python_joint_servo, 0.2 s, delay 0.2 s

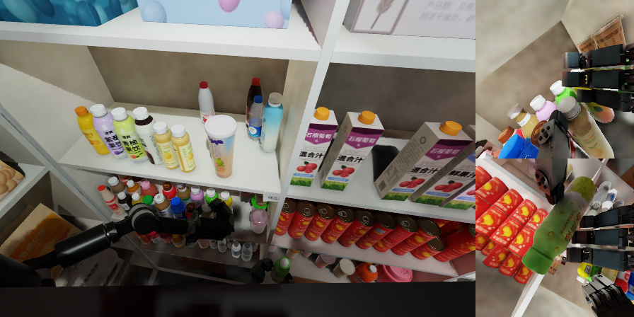R joints 68 -89 -101 -77 -120 -22 4, 252 -166 76, 86 -50 -10, -51 -86 -6, 27, tips -111 -60 135, -119 -122 126, -81 -124 123, -49 -130 117. L joints -85 -70 125 -88 142 -35 -47, 476 123 165, 97 26 -5, 26 -97 -3, 14, tips -110 66 131, -110 113 122, -64 103 116, -41 120 110. Torso joints 356. Base. Camera 40 0 951, 68 -1 -74, -1 -100 0
right.servo_j([1.186, -1.557, -1.756, -1.342, -2.100, -0.383, 0.063])
right.gripper.move(0.027)
right.move_thumb(-0.111, -0.060, 0.135)
right.move_index(-0.119, -0.122, 0.126)
right.move_middle(-0.081, -0.124, 0.123)
right.move_ring(-0.049, -0.130, 0.117)
left.servo_j([-1.492, -1.225, 2.186, -1.539, 2.486, -0.613, -0.827])
left.gripper.move(0.014)
left.move_thumb(-0.110, 0.066, 0.131)
left.move_index(-0.110, 0.113, 0.122)
left.move_middle(-0.064, 0.103, 0.116)
left.move_ring(-0.041, 0.120, 0.110)
torso.move(0.356)
base.move(0.000, 0.000, 0.000)

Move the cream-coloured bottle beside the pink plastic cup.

right.gripper.move(0.025)
right.move_index(-0.119, -0.122, 0.127)
right.move_middle(-0.081, -0.125, 0.124)
right.move_ring(-0.048, -0.130, 0.117)
left.servo_j([-1.492, -1.225, 2.186, -1.539, 2.485, -0.613, -0.829])
left.gripper.move(0.000)
left.move_index(-0.110, 0.112, 0.120)
left.move_middle(-0.052, 0.083, 0.094)
left.move_ring(-0.032, 0.102, 0.085)
